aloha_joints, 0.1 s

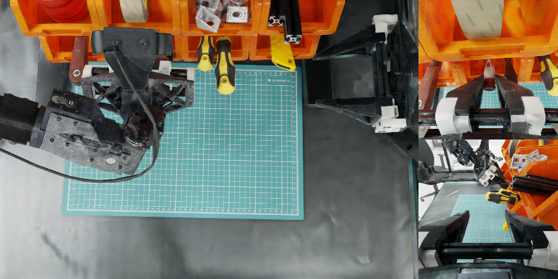R joints -1 -55 70 -1 -4 2, 4 -185 245, 1 98 -19, 100 -1 -1, 60. L joints -14 14 8 50 87 -114, 62 71 177, 78 0 -62, -3 -100 -3, 17. Camera -163 -8 780, 16 -3 -99, -2 -100 2
[-0.252, 0.243, 0.137, 0.874, 1.516, -1.988, 0.27, -0.014, -0.963, 1.220, -0.024, -0.075, 0.031, 0.99]

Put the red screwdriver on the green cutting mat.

[-0.285, 0.221, 0.094, 0.873, 1.577, -1.990, 0.00, -0.014, -0.963, 1.220, -0.024, -0.075, 0.031, 0.99]
